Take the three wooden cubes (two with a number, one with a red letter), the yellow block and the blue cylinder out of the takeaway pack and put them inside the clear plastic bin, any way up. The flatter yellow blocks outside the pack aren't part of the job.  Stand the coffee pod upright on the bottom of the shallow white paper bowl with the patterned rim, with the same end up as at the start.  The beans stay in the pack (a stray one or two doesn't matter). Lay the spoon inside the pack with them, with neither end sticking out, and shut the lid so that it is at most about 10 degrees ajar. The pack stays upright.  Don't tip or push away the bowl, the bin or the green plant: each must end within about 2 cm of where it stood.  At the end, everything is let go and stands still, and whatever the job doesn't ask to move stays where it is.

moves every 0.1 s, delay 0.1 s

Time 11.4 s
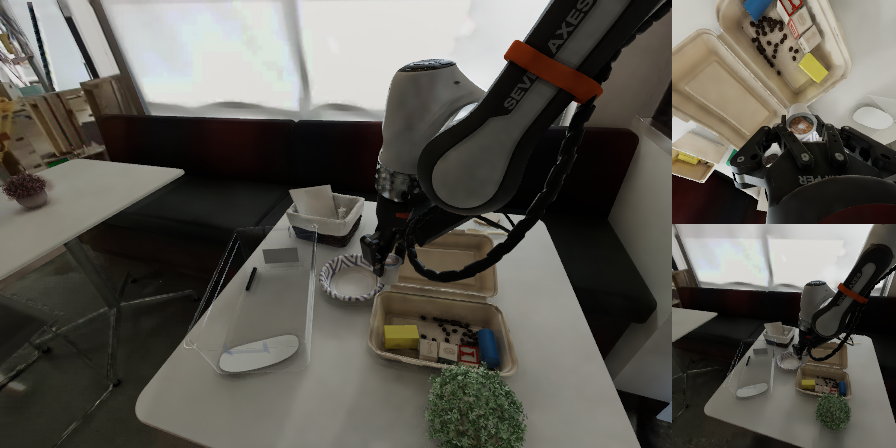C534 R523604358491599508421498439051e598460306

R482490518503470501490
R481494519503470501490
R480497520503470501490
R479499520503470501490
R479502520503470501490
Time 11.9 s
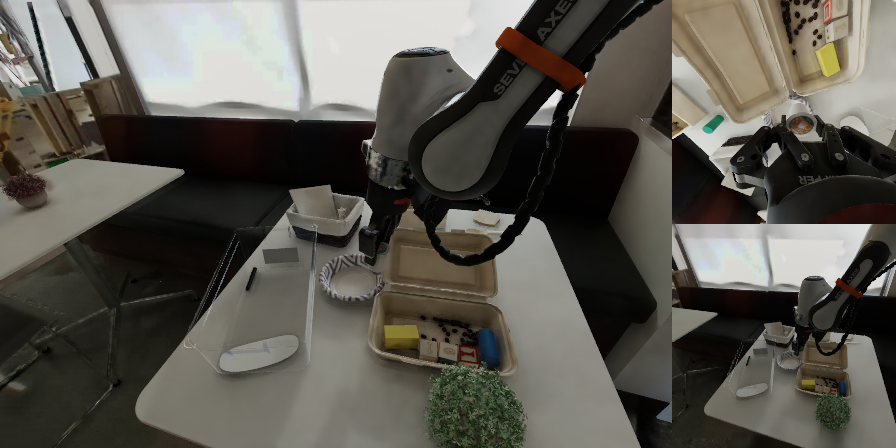C534 R517600363486599509447500415051e600461309

R479503519503470502490
R480505518503470502490
R481506518503470502490
R480512519502473502490
R479517519502475503490
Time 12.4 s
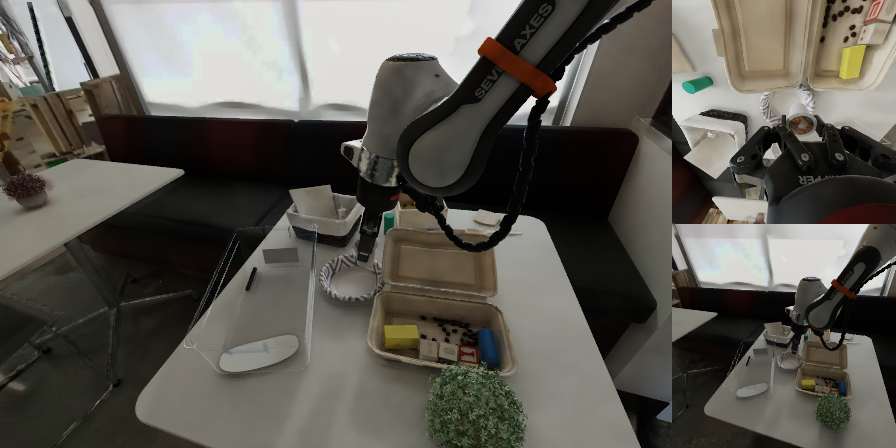C534 R512602368482598508481504402051e600466316

R480529517501483502490
R482536515500489502490
R484538512500494502490
R487533512501496502490
R489527511501497501490
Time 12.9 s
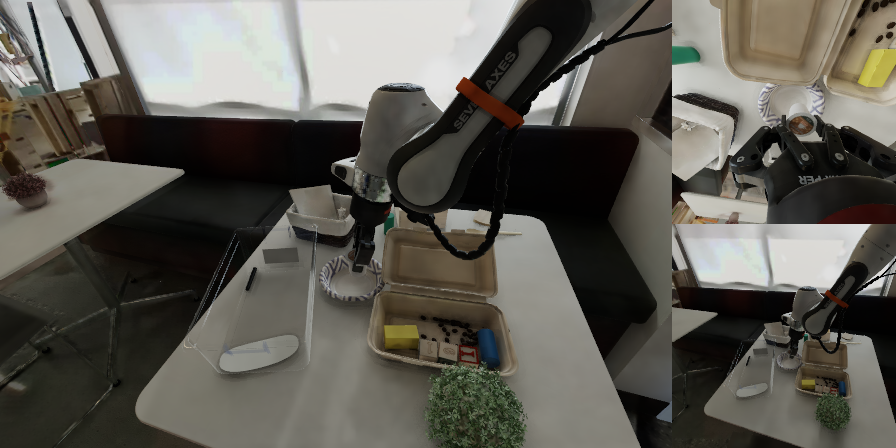C534 R508613371479598505497505400051e598475324

R490521510
R491515509
R492512509
R494510509
R494507509
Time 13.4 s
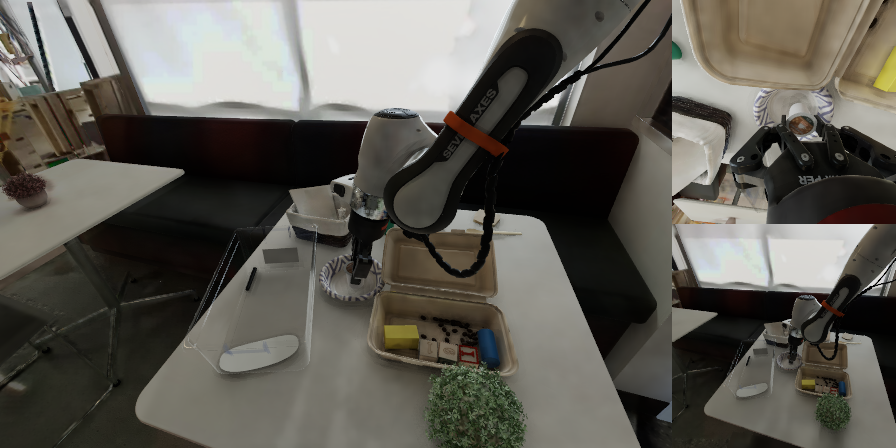C534 R507621372479598505498504400051e594481327

R495506508
R495506508
R495507508
R495507508
R495504507
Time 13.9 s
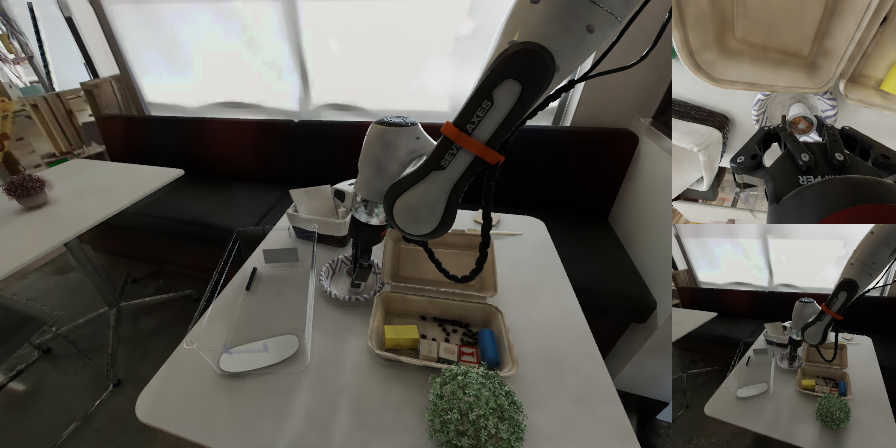C534 R507624372479598505498504400051e593483328

R495502507
R495500507
R495499507
R495499507
R496500506
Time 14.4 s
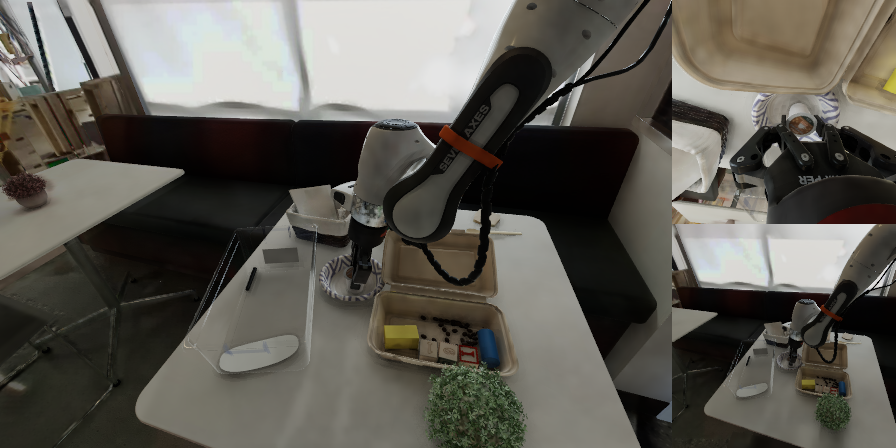C534 R507625372479598505498505400051e593484328

R497500504
R499501503
hold
hold
hold
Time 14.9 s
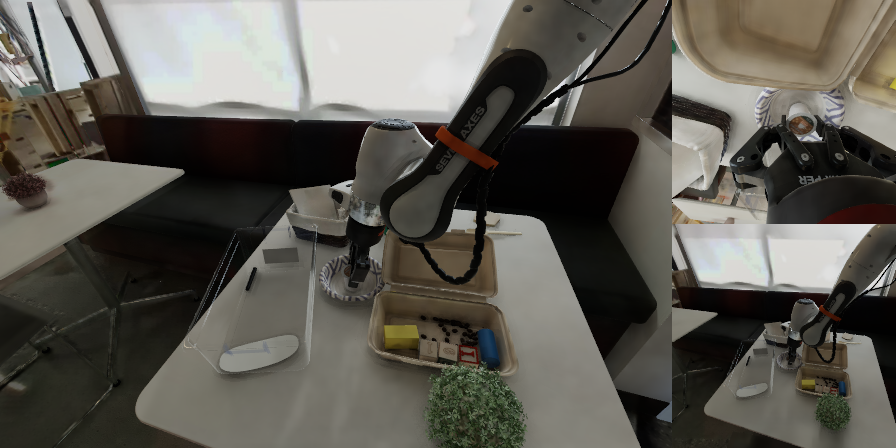C534 R506625374478597506499506400051e592485328

hold
hold
R500500500500500500516
R500500499500500500516
R500500499500500500516
R500500499500500500510
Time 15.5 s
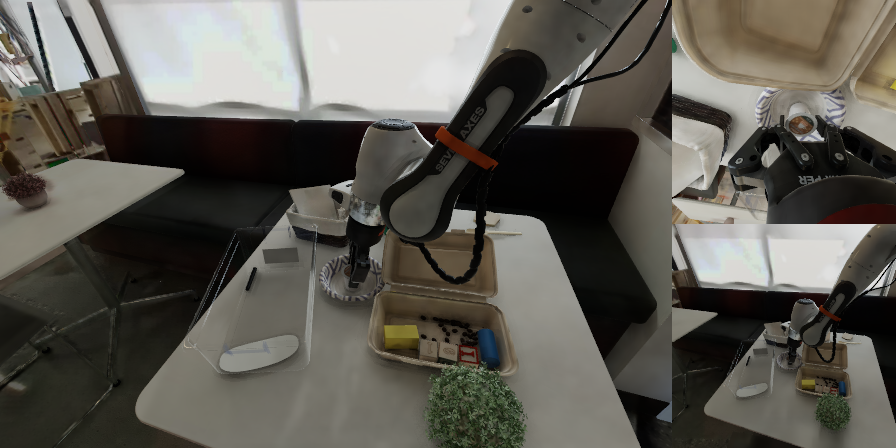C534 R506625374478597506499506400060e592485328

hold
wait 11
R501487500
R501475500
R503463497
R507454493499501499500
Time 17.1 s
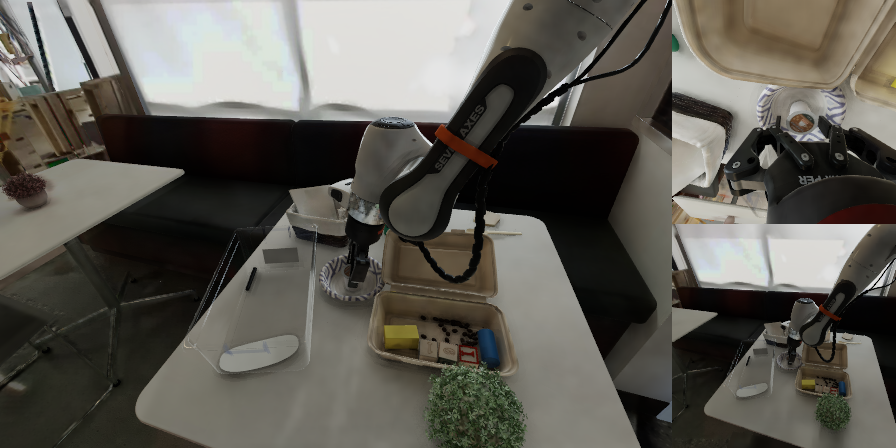C534 R505623375477597507499507400067e593483328

R521459479496502497500
R535467468494503495500
R543475460493503494500
R548481457493504493478
R549483455493504493478
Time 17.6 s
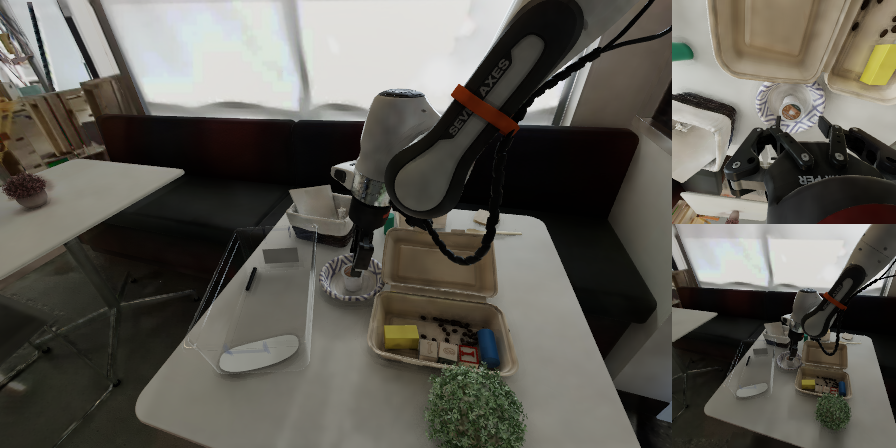C534 R508613369478597504496503400065e597475324

R549483455493505493482
R540485464495504494491
R540485465495504494500
R541487463495505493500
R544488459494506493500
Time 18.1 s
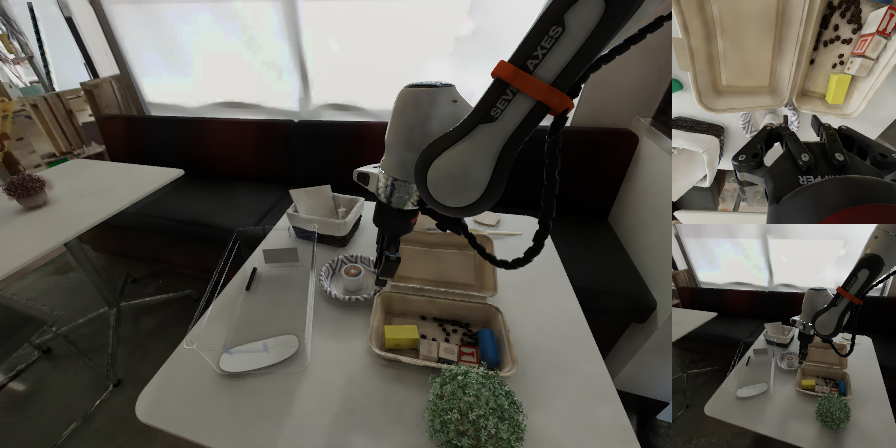C534 R520610357483598498492497400044e603466318

R537488467496505494500
R538488466496505494500
R540489465495505494500
R543490460495506494500
R537490468496504494500
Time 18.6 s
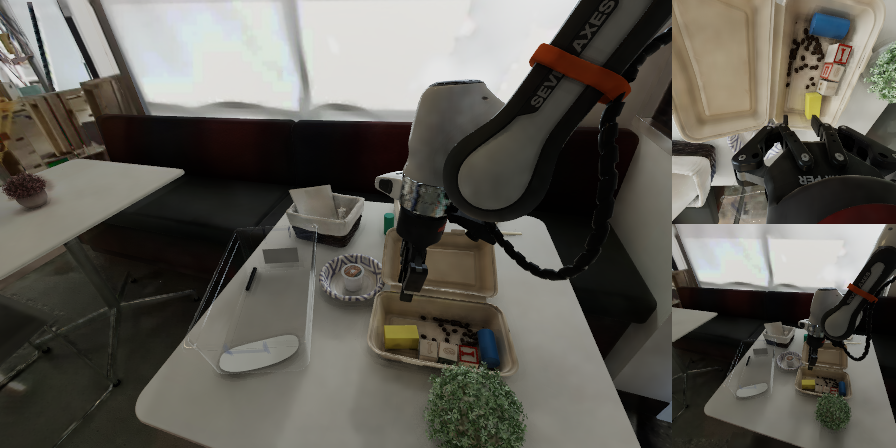C534 R530610346486599493486491401044e607461313

R538490468496504494500
R539490467496504494500
R543491463495504493500
R537491470497502494500
R536493472497502494500
